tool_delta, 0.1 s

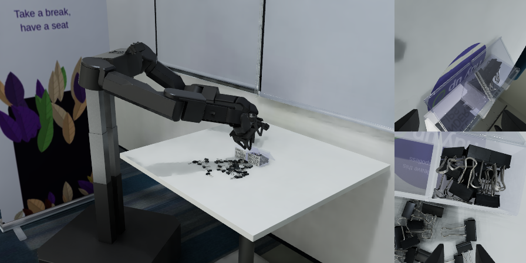R 224 710 1736, 32 92 24, 75 -9 -65, 22. L 293 744 1950, 13 56 -82, 50 -75 -44, 60. Camera 802, 0 34 94, 100 0 0

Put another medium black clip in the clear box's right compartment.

R471506493503497483501 L500500500500500500501
